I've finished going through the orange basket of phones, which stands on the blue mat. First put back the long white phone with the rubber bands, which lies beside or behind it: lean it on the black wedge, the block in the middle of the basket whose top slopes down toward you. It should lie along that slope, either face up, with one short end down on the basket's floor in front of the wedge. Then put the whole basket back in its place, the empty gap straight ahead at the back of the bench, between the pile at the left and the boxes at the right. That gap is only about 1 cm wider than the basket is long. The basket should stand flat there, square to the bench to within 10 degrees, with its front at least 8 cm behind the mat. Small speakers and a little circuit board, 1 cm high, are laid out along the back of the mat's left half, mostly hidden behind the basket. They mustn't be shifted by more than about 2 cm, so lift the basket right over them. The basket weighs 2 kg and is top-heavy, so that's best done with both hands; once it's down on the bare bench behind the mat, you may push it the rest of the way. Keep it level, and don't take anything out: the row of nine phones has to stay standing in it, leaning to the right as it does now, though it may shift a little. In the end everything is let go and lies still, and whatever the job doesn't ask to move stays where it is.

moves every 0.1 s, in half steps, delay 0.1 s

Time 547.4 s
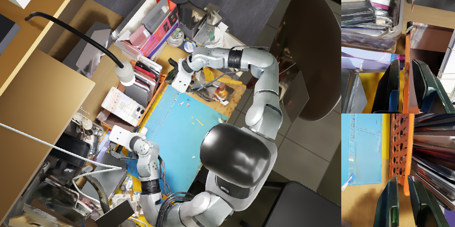C579 R492770330439576477424451542011e564722329 L447768285429557542545491589015e485744220

R517512497506502501500 L553500510502510498500
R517514497506502501500 L551496510502508498500
R517512497507500503500 L551498510502510498500
R517512495507500503500 L553498512502510498500
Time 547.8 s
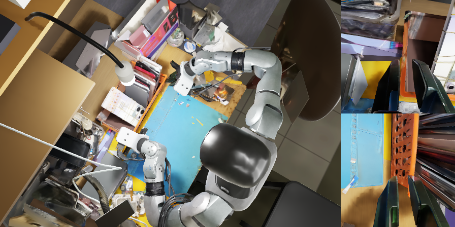C579 R492771329435574480426446541011e567722328 L452768283429558541545493589015e487745219

R517512497506500501500 L546498513504510499500
R511514498506502501500 L546500513504510499500
R508518501508502501500 L548504513502510498500
R508520501508502501500 L550506514502510500500
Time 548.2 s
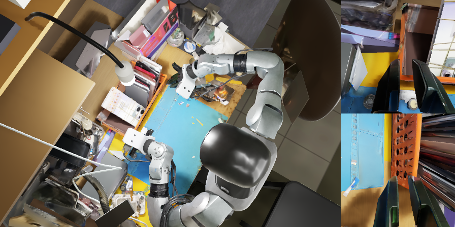C579 R493772328432571483429442539011e568722328 L457768282429558540545494589015e488747218

R509524498508500501500 L553508512500510500500e528524505
R511528496508500501500 L553508510500508500500e529524506
R511526496506500501500 L547504511502510500500
R509526498506500501500 L532510516502508500500
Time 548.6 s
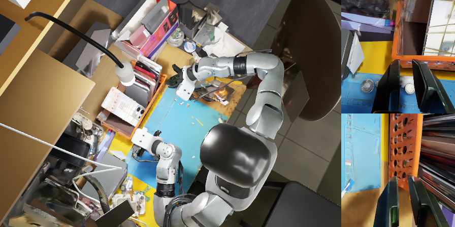C579 R492773328428568487433436537011e569724327 L463770281428558539545497589015e492750218

R507528497506500501500 L528522524500510500500
R508532500508502501500 L522530524498508500500
R508534501508502500500 L520534524498510500500
R507534503508502500500 L522536524498510500500
